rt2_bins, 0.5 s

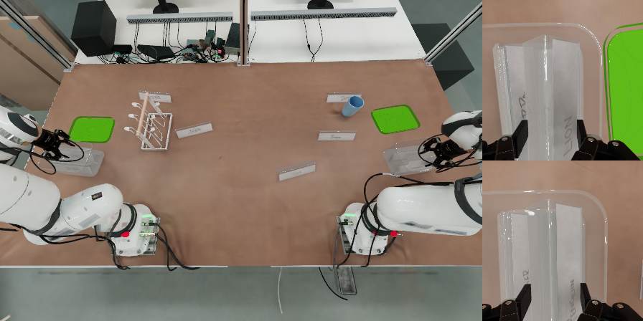R 264 -858 86, 0 0 -100, -99 -15 0, 60. L 324 887 87, 0 0 -100, 99 -15 0, 60. Camera -53 22 936, 35 1 -94, -1 -100 -1

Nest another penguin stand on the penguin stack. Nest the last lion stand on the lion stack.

0 128 128 128 128 128 128 196 128 128 128 128 128 128 199
